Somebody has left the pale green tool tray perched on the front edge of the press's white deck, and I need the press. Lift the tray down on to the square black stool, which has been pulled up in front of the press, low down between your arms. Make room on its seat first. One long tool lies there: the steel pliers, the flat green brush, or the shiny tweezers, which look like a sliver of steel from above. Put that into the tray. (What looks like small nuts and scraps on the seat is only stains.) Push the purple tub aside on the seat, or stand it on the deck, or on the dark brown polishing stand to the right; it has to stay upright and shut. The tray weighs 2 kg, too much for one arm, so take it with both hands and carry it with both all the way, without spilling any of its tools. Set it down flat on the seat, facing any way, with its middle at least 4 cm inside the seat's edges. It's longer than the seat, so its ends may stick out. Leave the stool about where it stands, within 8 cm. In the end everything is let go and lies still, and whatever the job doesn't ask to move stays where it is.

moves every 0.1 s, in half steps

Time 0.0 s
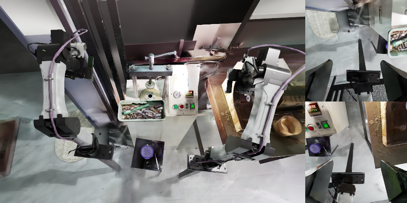C561 R598660350507587549599498489087 L418663370504589546600499492087

R486524494501500497463
R474546489503500497463
R461562483507500496477
R459552488517502493500
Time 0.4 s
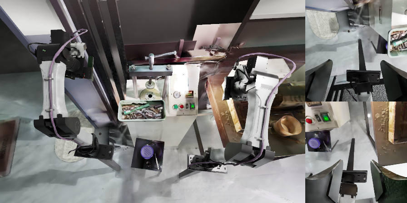C561 R593671347504589545600499492051 L418663370504589546600499492087

R463544495522504489500
R466544500522506491500
R467548502520506492500
R469552501519508492500
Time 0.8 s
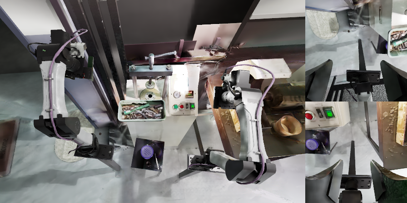C561 R585683343506588548600496495051 L418663370504589546600499492087

R481530506519508494500
R481528506519510494500
R476534505519510494500
R463552495515506495500
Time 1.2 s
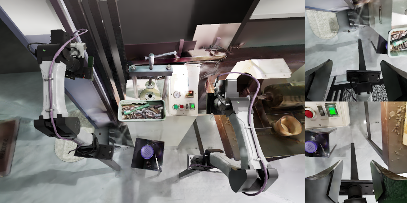C561 R580692341508586550600494496051 L418663370504589546600499492087

R477534499513508496500
R480530502516510497500
R476534503518510497500
R465552494516506497500
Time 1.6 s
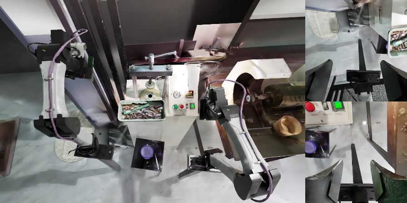C561 R574701338508585552600492497051 L418663370504589546600499492087

R477534499514508498500
R477532501516510499500
R473536502516510499500
R464554492515506500500
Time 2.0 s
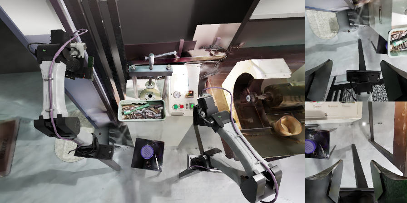C561 R569710335508585552600491499051 L418663370504589546600499492087

R477536499515508500500
R475534501515510502500
R470536503518510503500
R461552495515508502500
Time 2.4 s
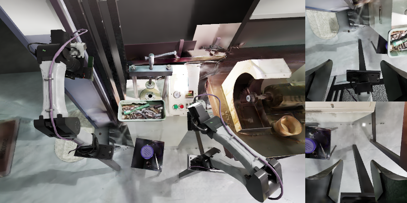C561 R563719331508584554599490501051 L418663370504589546600499492087

R475538499513510502500
R473538502513510502500
R469542501513510502500
R460558493511506501500
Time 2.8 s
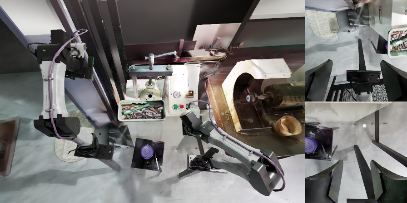C561 R558728328508584554599489503051 L418663370504589546600499492087

R470542497511508503500
R471540501514510504500
R465544501514510506500
R458560492511506503500
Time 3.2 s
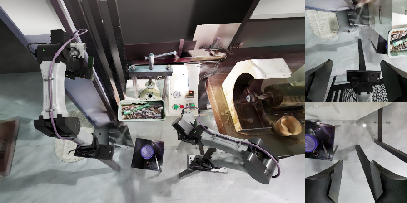C561 R552738325508584554599488504051 L418663370504589546600499492087

R470544499512508505500
R467540502513508507500
R461544502513508509500
R455560491510504505500
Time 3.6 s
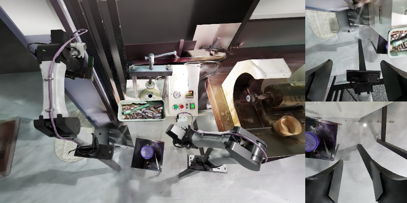C561 R547747321507584554599488506051 L418663370504589546600499492087

R469544495510504505500
R464542499513506509500
R458546498514506510500
R457562488511502507500
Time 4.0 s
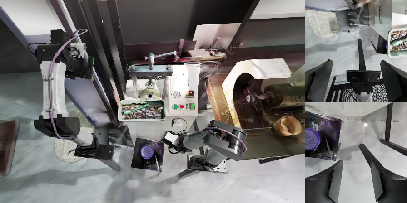C561 R542757318506584554599488508051 L418663370504589546600499492087

R467542495509504508500
R460540500510504512500
R451546498510504512500
R448562489509502508500
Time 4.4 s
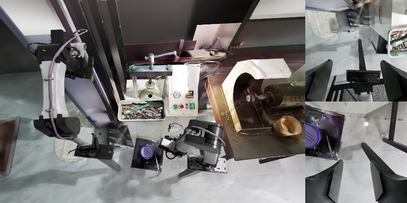C561 R539766314505584553599488510051 L418663370504589546600499492087

R451542498509502510500
R444538503510504514500
R446546500510502514500
R446564489507500508500
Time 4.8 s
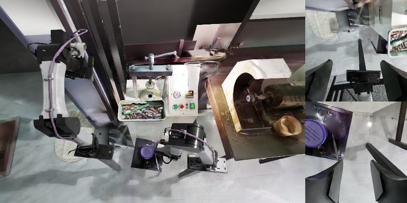C561 R532776311501584554599491512051 L418663370504589546600499492087

R460546493506500506500
R458544494507502508500
R455550491505500509500
R455570484504498507500
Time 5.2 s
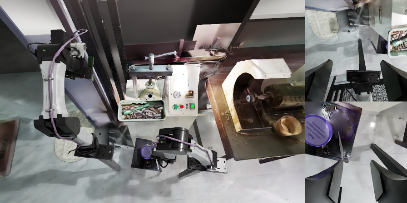C561 R526785309498585553599494514051 L418663370504589546600499492087

R469552489504500505500
R469552489504500505500
R465556488502500508500
R461574483502498506500
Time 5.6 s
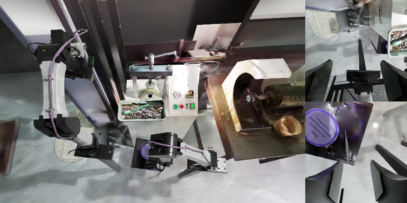C561 R521794306494584553599496516051 L418663370504589546600499492087

R477554486
R479556486501500504500
R479558488499500504500
R481566485499498503500
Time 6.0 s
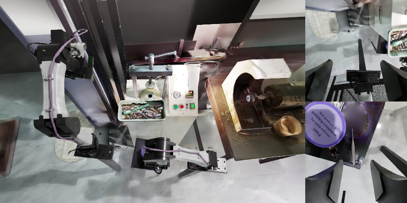C561 R516804304491584553598499518051 L418663370504589546600499492087

R487560485
R492538488
R495534491498500501500
R500532494
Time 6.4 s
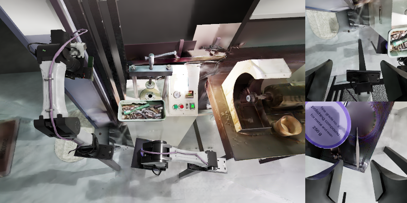C561 R514810303489584553598500519051 L418663370504589546600499492087

R505536494
R506532494
R506528494
R504526492
